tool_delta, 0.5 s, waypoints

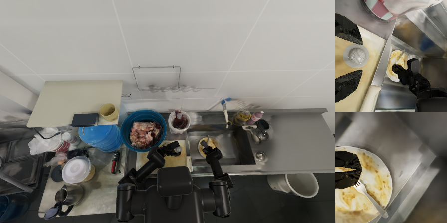R 397 1536 320, -5 94 33, 79 -16 60, 0. L 105 1284 273, 60 77 24, 37 1 -93, 60. Camera 1596, 0 89 45, 100 0 0

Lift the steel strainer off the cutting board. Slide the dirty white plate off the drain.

R500500500500500500500 L500501501500500500499
